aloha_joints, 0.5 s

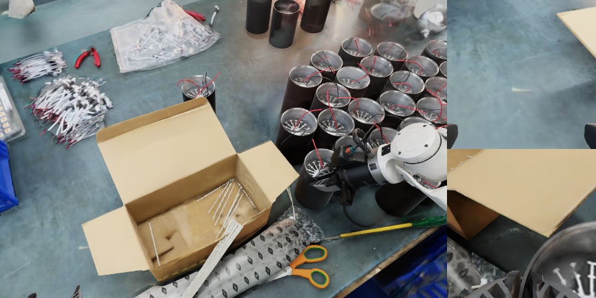R joints -121 -22 115 -112 31 35 51, 364 -301 143, 39 49 -78, 79 -62 0, 7. L joints 117 -81 -124 -133 7 50 -50, 349 311 135, 77 -19 -61, -24 -97 0, 82. Camera 113 46 828, 52 -22 -83, -38 -92 0
[2.050, -1.407, -2.157, -2.328, 0.114, 0.879, -0.872, 1.00, -2.112, -0.386, 1.999, -1.963, 0.537, 0.608, 0.895, 0.09]

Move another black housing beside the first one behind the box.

[2.050, -1.407, -2.157, -2.328, 0.114, 0.879, -0.872, 1.00, -2.241, -0.427, 2.510, -2.172, 0.497, 0.883, 1.188, 0.00]
